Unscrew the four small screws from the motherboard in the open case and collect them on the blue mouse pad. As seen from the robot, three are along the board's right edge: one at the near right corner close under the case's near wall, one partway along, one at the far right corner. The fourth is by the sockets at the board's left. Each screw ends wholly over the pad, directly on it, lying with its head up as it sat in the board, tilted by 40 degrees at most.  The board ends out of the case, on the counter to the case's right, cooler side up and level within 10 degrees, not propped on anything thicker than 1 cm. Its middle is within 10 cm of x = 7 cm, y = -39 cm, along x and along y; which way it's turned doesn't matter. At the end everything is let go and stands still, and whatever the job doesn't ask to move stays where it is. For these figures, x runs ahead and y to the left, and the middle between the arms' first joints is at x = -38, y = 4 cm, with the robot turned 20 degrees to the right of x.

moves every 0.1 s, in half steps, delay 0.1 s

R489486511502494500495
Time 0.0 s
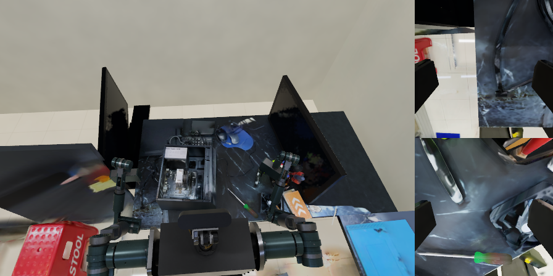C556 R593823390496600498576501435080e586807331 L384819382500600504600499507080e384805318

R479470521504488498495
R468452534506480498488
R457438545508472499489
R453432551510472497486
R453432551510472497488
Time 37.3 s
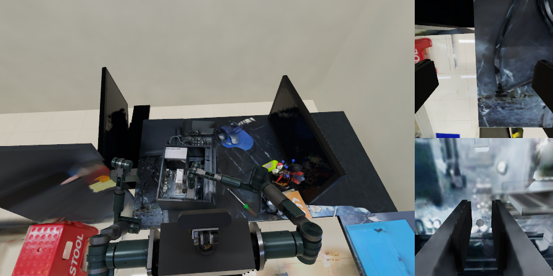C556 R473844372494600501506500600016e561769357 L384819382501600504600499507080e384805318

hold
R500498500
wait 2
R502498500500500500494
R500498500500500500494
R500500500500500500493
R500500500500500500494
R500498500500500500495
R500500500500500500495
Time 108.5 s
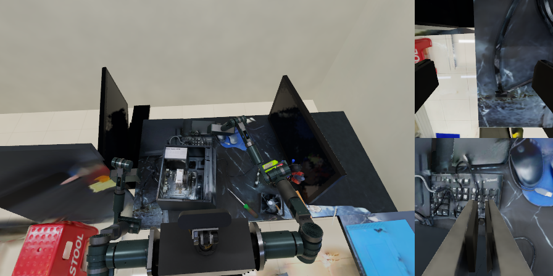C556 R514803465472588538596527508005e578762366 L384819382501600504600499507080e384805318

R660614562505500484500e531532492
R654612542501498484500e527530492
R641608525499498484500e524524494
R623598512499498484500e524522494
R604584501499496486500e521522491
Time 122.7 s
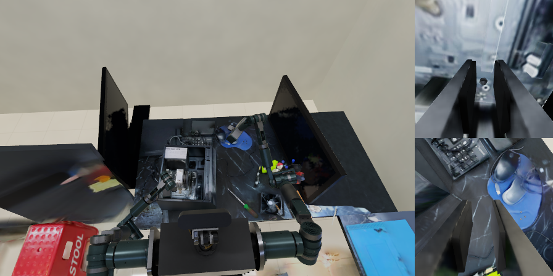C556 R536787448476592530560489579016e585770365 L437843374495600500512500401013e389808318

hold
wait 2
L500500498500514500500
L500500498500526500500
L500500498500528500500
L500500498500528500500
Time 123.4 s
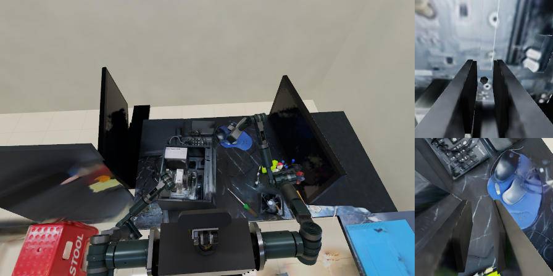C556 R536787448476592530560489579016e585770365 L437843373495600500501500400012e387807318

L498500500500528500500
L498500500500528500500
L498500500500516500495e498502496
L498500500500502500495e506506492
L500502498500500500495
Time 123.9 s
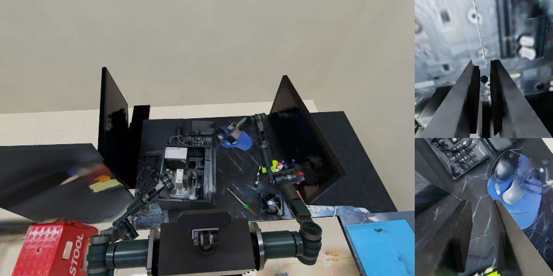C556 R536787448476592530560489579016e585770365 L437844373495600501479500402007e384806319

L500500500500500500495
hold
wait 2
L500500500500488500504
L500500502500476500500
L502500502500472500500
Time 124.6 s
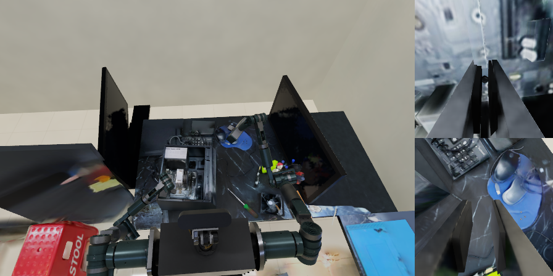C556 R536787448476592530560489579016e585770365 L437844373495600501486501401004e385806319

L502500500500472500500
L502500500500472500500
L502500502500472500500
L502500500500484498514
L500500498500496500508
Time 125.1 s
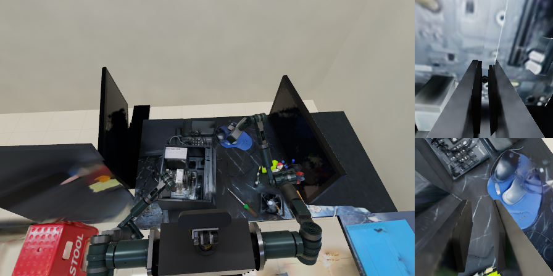C556 R536787448476592530560489579016e585770365 L437844374495600500511500401009e390808317

L500500500
hold
hold
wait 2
L500500500500514500500
L500500498500526500500
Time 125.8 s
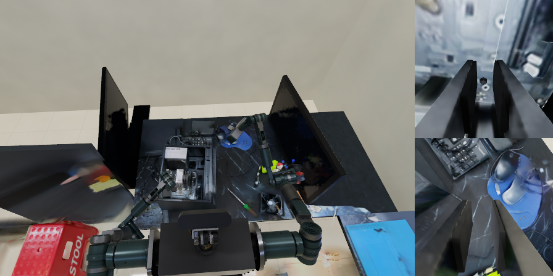C556 R536787448476592530560489579016e585770365 L437844374495600500511501401013e390808317

L500500498500528500500
L498500498500528500500
L498500498500528500500
L498500498500528500500
L500500500500516500495
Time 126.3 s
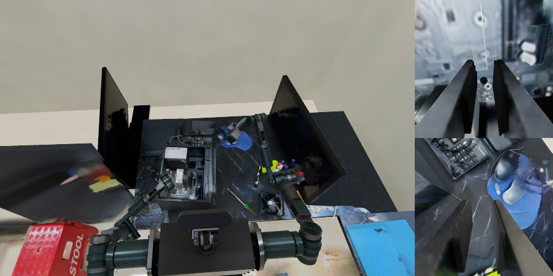C556 R536787448476592530560489579016e585770365 L437844373495600501484501401013e386807318

L500500502500502500495
L500500500500500500495
L500500500500500500495
hold
hold
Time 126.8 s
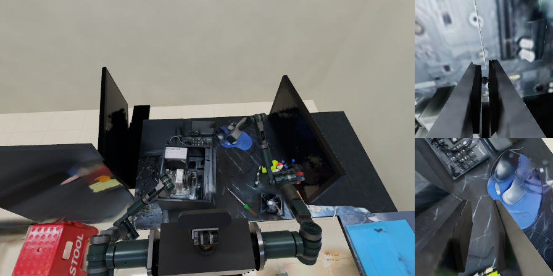C556 R536787448476592530560489579016e585770365 L437843373495600502480501402005e385806319

hold
L500500500500488500504
L500500502500476500500
L500500502500472500500
L502500500500472500500
L502500500500472500500
L500502502500472500500
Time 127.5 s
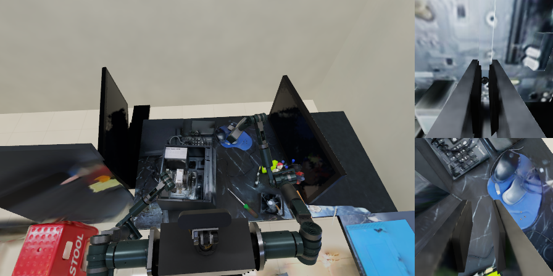C556 R536787448476592530560489579016e585770365 L437843374495600501502501400005e388808317

L502502500500484500514
L502500498500498500507
hold
hold
hold
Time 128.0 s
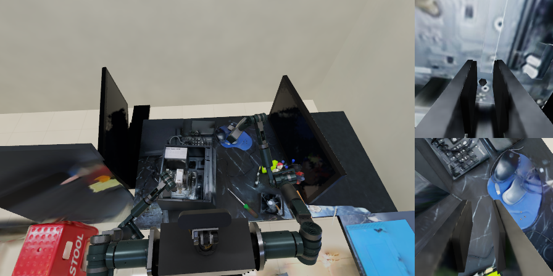C556 R536787448476592530560489579016e585770365 L437844374495600500512501401013e390808316

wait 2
L500500500500512500500
L500500500500524500500
L498500498500528500500
L498500498500528500500
L498500498500528500500e490496503
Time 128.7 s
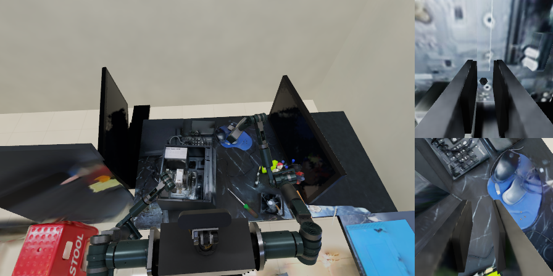C556 R536787448476592530560489579016e585770365 L437844373495600501495501400012e387808317

L498500500500528500500e490496503
L500500500500514500495
L500498500500502500495
L500500500500500500495
L500500500500500500495
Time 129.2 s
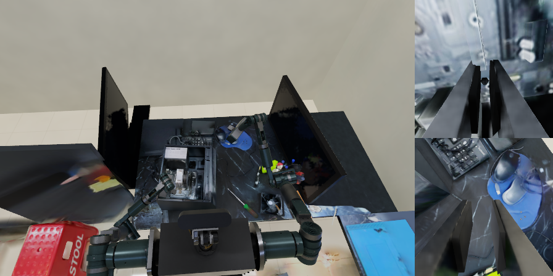C556 R536787448476592530560489579016e585770365 L437844373496600502480501402006e385807318

L500500500500500500496
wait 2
L500500500500488500504
L500500502500476500500
L502500500500472500500
L502500500500472500500
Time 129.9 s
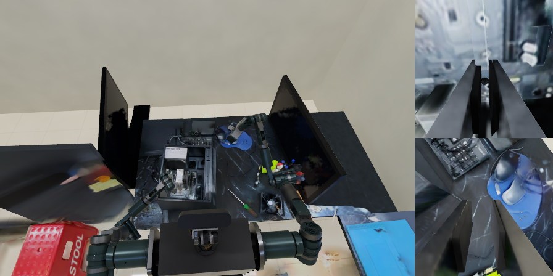C556 R536787448476592530560489579016e585770365 L437843373495600502491501400005e387807317

L502500502500472500500
L500500502498472500500
L502500500498484500500
L504500500
L504500500
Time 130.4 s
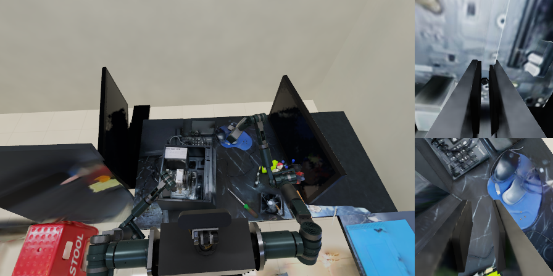C556 R536787448476592530560489579016e585770365 L437843374495600500512500401005e391809316

L504498500
hold
hold
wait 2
L502498500500506500500
L502494500500512500500
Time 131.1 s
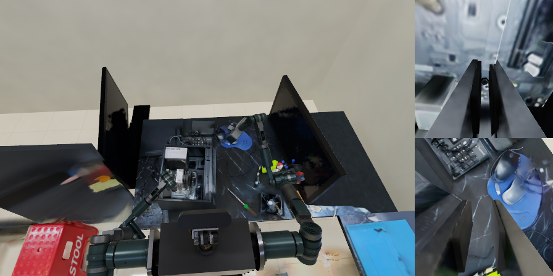C556 R536787448476592530560489579016e585770365 L437843374494600500512500401005e392809316

L500494500502508500500
hold
hold
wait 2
L504494500500508500500
L506488500500514500500
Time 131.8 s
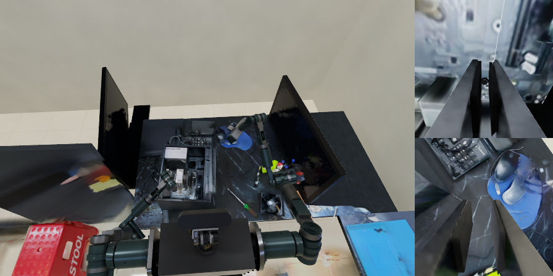C556 R536787448476592530560489579016e585770365 L438842374495600501507501400005e392808318

L508460504500518500500
L511434509500520500500
L511418513500510498500
L511410515
L509408515
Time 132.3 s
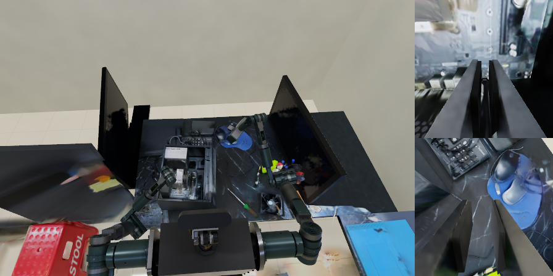C556 R536787448476592530560489579016e585770365 L440828375495600500494500400005e395803325

L509408515
L509424513
L507438510
L506458506e498472530
L504472504e488476525
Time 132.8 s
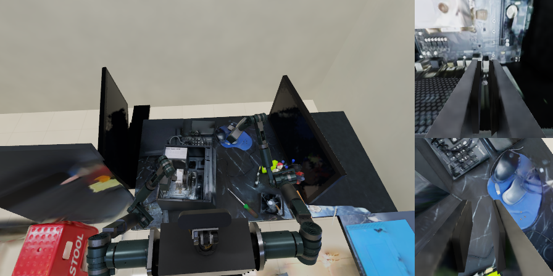C556 R536787448476592530560489579016e585770365 L442807378496600500494500400005e402795335

L498486504
hold
hold
hold
L511504509e500494506
L540514529502502498500e497478522
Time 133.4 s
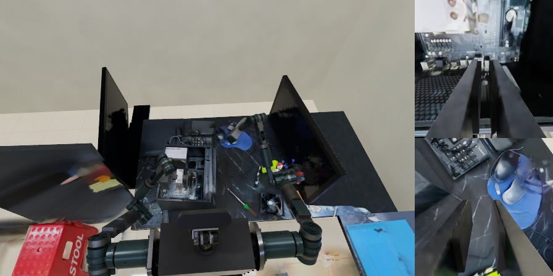C556 R536787448476592530560489579016e585770365 L443805378496600501494500400005e401792339

L565522548e496460536
L571528555500498498500e497450542
L559528550500496496500e498454538
L534518532500496498500e498468524
L511506513e499486510
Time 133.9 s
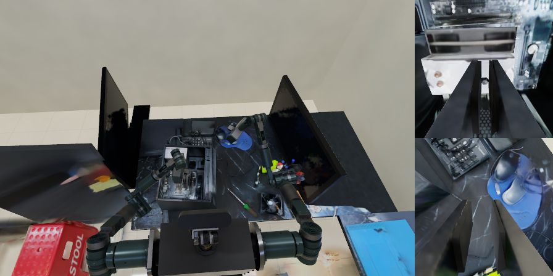C556 R536787448476592530560489579016e585770365 L459811390499600501495501400005e400783346

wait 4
L500502500
L500504500
L500504500
L500504500
L498506500
L500504500
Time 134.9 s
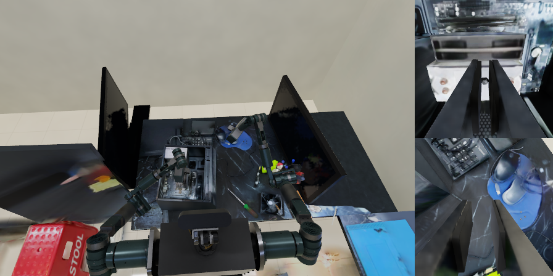C556 R536787448476592530560489579016e585770365 L460812391499600501495501400005e400782347

L500504500
L500504500
L500504500
L500506500
L500506500
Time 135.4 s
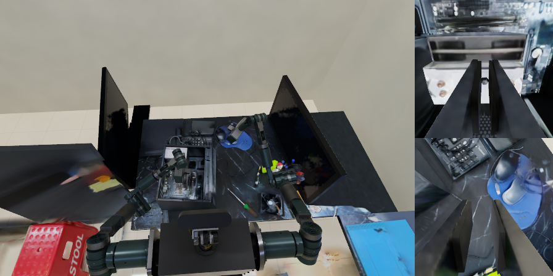C556 R536787448476592530560489579016e585770365 L460813391499600501495501400005e400782347

L500504500e494496504
L500504500
L500500500
L500500500
hold
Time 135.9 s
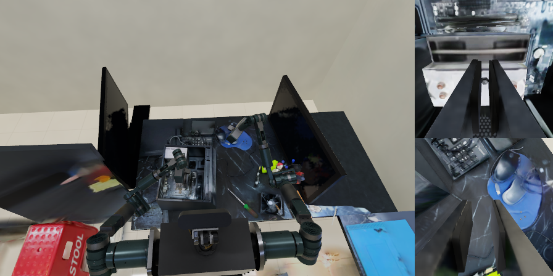C556 R536787448476592530560489579016e585770365 L460814391499600501495501400005e399782347

hold
L500500500500500500514
L500498500500500500509
hold
hold
L500494500
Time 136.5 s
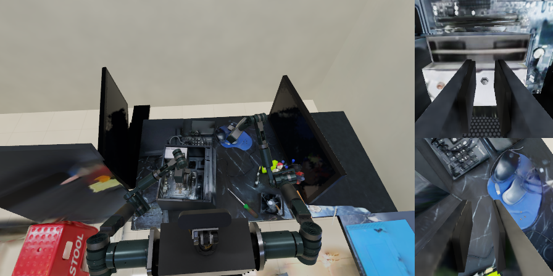C556 R536787448476592530560489579016e585770365 L460814391499600501495501400014e399781348

L500492500
L496474504
L492458507
L477438521500494500500
L460424528500490500500
L444430537502482498500
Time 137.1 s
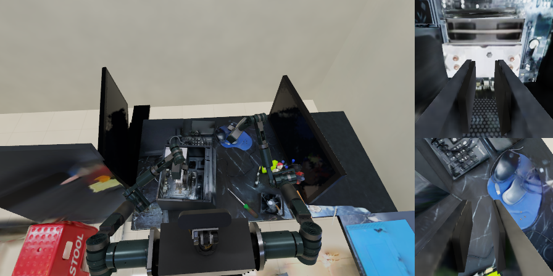C556 R536787448476592530560489579016e585770365 L455804393498600500498500400014e398776351

L431442542502476500500e459458519
L427448541500476500500e457456519
L425446543502474500500
L427446541502474500500
L429448542500476500500
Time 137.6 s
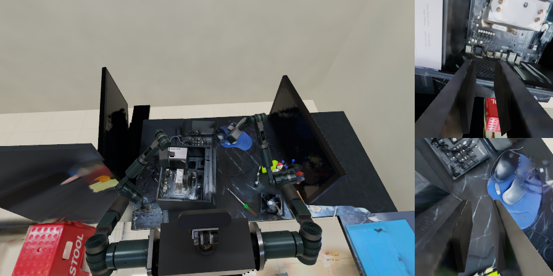C556 R536787448476592530560489579016e585770365 L437788404498600501520501402014e390766355

L427448541500474500500
L427446541500474500500
L427446541500476500500
L427446541500474500500
L442454532502478500500
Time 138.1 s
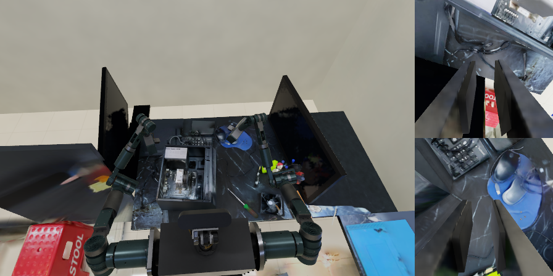C556 R536787448476592530560489579016e585770365 L417774415498600500542501409014e383754358

L452464525502484500500e498472506
L467476518500490500500e506482504
L481484513500494498500
L492492505
hold
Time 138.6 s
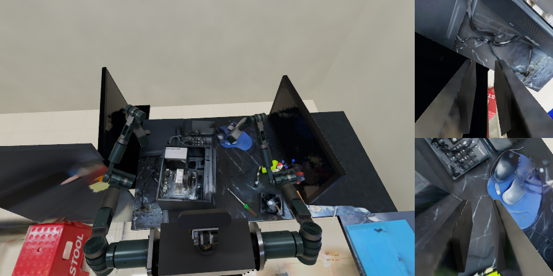C556 R536787448476592530560489579016e585770365 L407767421498600500553501415014e382747360

hold
hold
R488500497500498500500e498498502
R457500487500492502500e490492501
R413498474500484504500e480486503
R378500458498478504500e472478504
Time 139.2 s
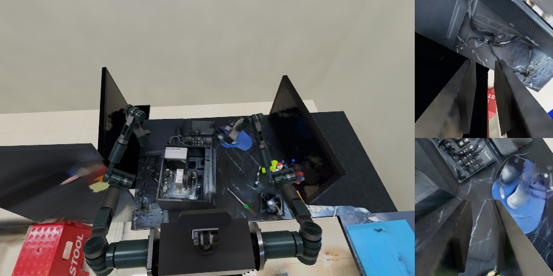C556 R529787446474592529556490582016e584768365 L407767421498600500553501415014e382747360

R355504441498474504500e466472506
R341510422496472504500e460468503
R342516406494472500500e456462503
R346524394494472500500e454458503
R361536387492474497500e456458501
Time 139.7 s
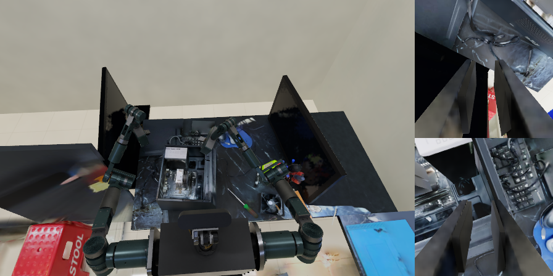C556 R488790426464592517535496594016e574760366 L407767421498600500553501415014e382747360

R387544389492480494500e454454499
R408548398495484490500e456454497
R431552413495488488500e456454495
R450550429495494490500e462456496
R465546448497498490500e468460494
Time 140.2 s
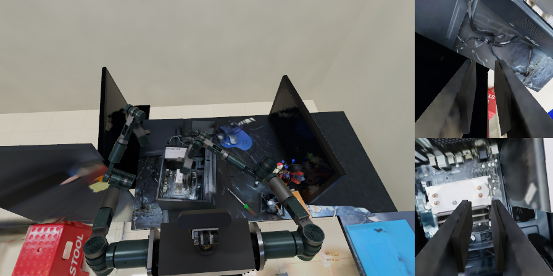C556 R461802399468595505520502598016e563749365 L407767421498600500553501415014e382747360

R480542465501502490500e472466494
R487532477503502492500e478472495
R495522490500502494500e484478495
R498512496e490486497
R500504500e496496500
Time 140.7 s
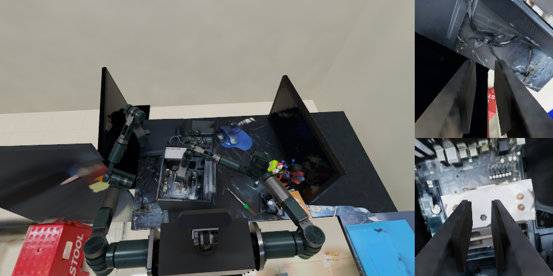C556 R456811391474597504521501598016e557741364 L407767421498600500553501415014e382747360

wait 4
R500502500
R500504500
R500504502
R500504502
R500504502
R500506502
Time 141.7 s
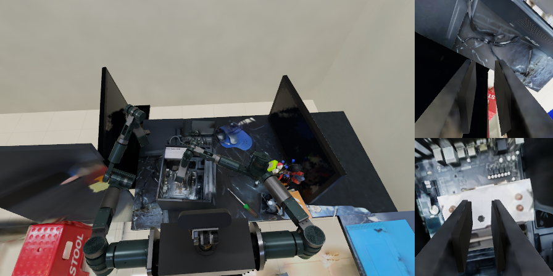C556 R456811392475597505522501598015e557741364 L407767421498600500553501415014e382747360

R500504500
R500504500
R500506500
R500504500
R500504500
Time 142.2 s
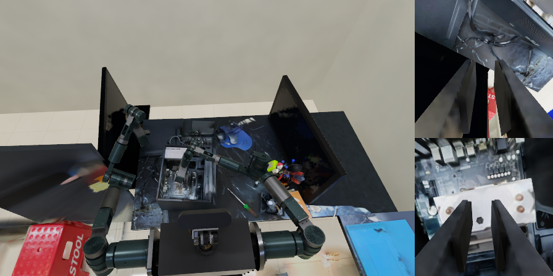C556 R456812392475597505522501598015e556742364 L407767421498600500553501415014e382747360

R500506500e498516496
R500506500e498518496
R498506498
R500500500
R500500500
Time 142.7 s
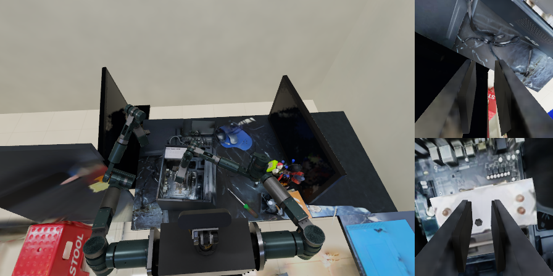C556 R456813393474597505521500598015e556744363 L407767421498600500553501415014e382747360

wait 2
R500502500500500500495
R500500500500500500495
R500500498500500500493
R500502500500500500493
R500500500500500500495
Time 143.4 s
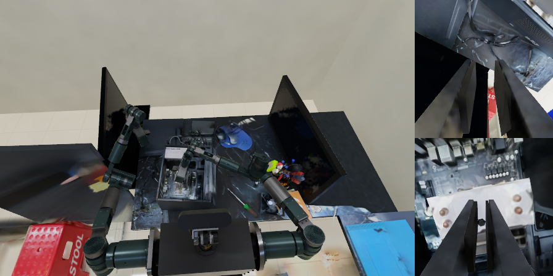C556 R456813393474597506521500598006e556744363 L407767421498600500553501415014e382747360

hold
hold
R500502498500500500504
hold
hold
hold
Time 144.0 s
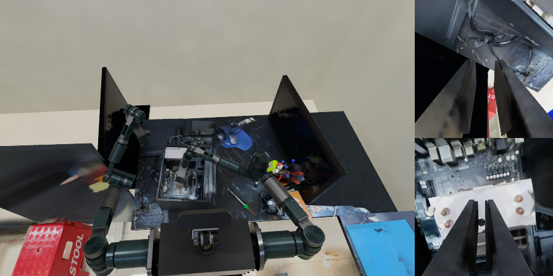C556 R456813393474596506521500598005e556743363 L407767421498600500553501415014e382747360

hold
R500482500
R500462500
R504438506500504500500
R509422509500506500500
R527428524502516502500
R544438539504524504500
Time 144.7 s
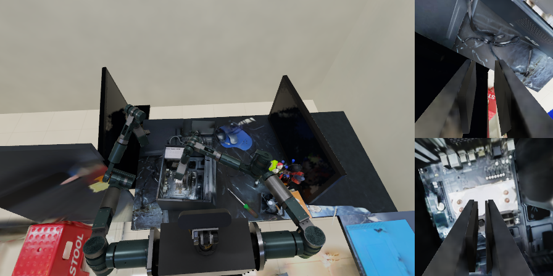C556 R458800393475597505525501597005e558738365 L407767421498600500553501415014e382747360

R544454537504522504500
R536466530502518502500
R527478522500512500500
R517484515502508502500
R508492506
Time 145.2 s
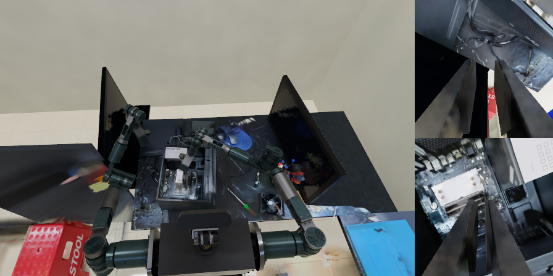C556 R467790401474596512541500591005e567733369 L407767421498600500553501415014e382747360

hold
hold
hold
R498498506500502500500e496500500
R493492520502504506500e498508500
R489486539503508512500e502518500
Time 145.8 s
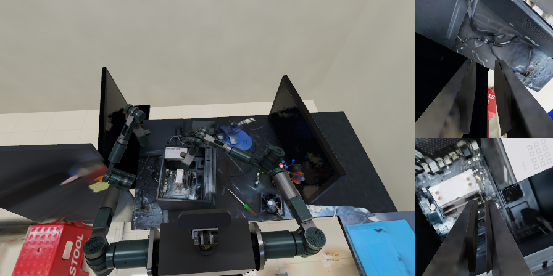C556 R467789403473595513543500590005e568733369 L407767421498600500553501415014e382747360

R490482560503512516500e502526500
R495478578503516518500e504532500
R506480597505522520500e506538498
R521486616505526522500e510546499
R544498627503530520500e510550497
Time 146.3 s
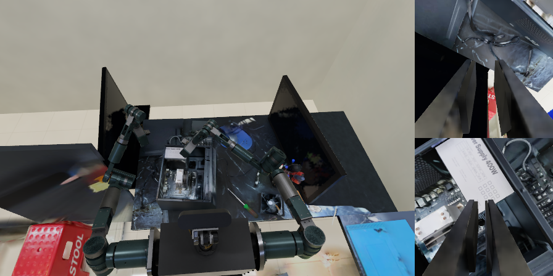C556 R467783424460589523556503583005e569741369 L407767421498600500553501415014e382747360

R568512635503534518500e514552495
R592532636501536516500e516554495
R618552636499540512500e518554493
R639576623497540508500e519556491
R656596604496538504500e521554489
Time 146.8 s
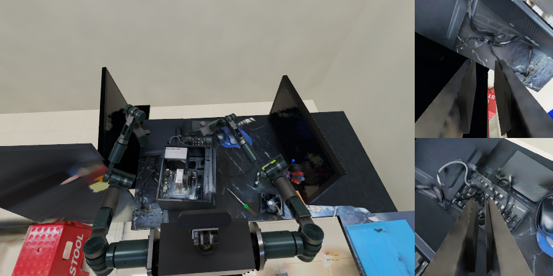C556 R492791461460582540580510559005e573754368 L407767421498600500553501415014e382747360

R667610585494538500500e521552489
R672626563490536495500e519548487
R666630539488534495500e519542487
R659626516488530493500e521542487
R644618499489524491500e521538487
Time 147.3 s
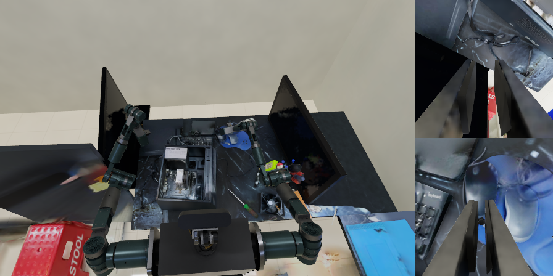C556 R537823480478586546595509528005e578767365 L407767421498600500553501415014e382747360

R623604490488520493500e517530489
R597586484490516493500e513524491
R569564484492510496500e510518493
R539536488496506498500e506512494
R514512495e502506496
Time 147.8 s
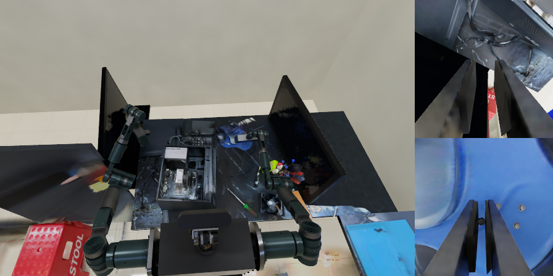C556 R564846477490591541599505513005e582774362 L407767421498600500553501415014e382747360

R502504498
hold
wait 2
R500502498
R500504498
R500504498
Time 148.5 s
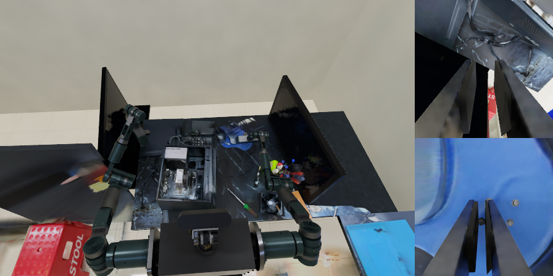C556 R565847477491591541599504513005e582775362 L407767421498600500553501415014e382747360

R500504498
R500506496
R500504496
R500504498
R500504496
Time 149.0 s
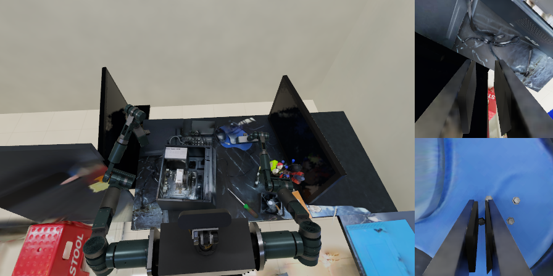C556 R566848476491591541599504513005e582776361 L407767421498600500553501415014e382747360

R500504496
R500506498
R500500500
R500500500
hold
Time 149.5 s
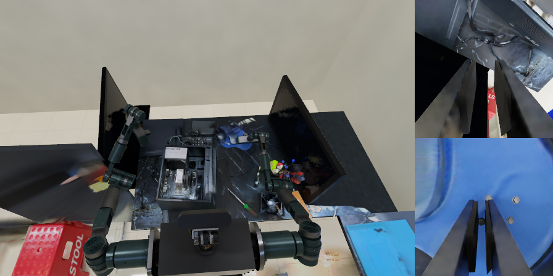C556 R566848476491591541599504513005e582776361 L407767421498600500553501415014e382747360

R502500498
R502498498
hold
hold
hold
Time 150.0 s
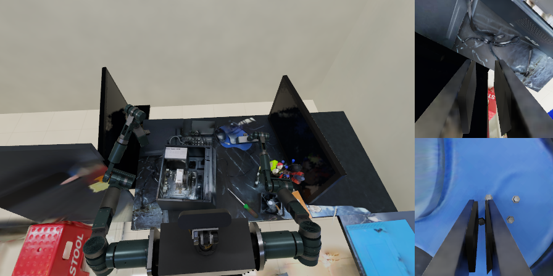C556 R566848476491591541599505513005e582777361 L407767421498600500553501415014e382747360

R500498500500500500514
R500496500500500500510
hold
hold
R500496500
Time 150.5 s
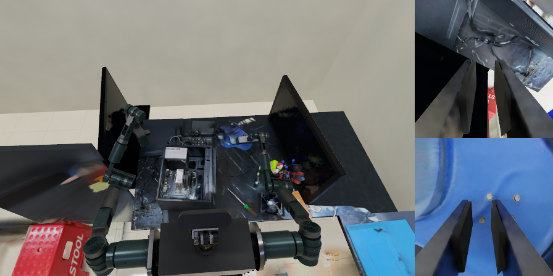C556 R566848476491591541599505513016e582777361 L407767421498600500553501415014e382747360

R500492500
R500474496
R501458492
R491436485498498498540
R482420475494496498540
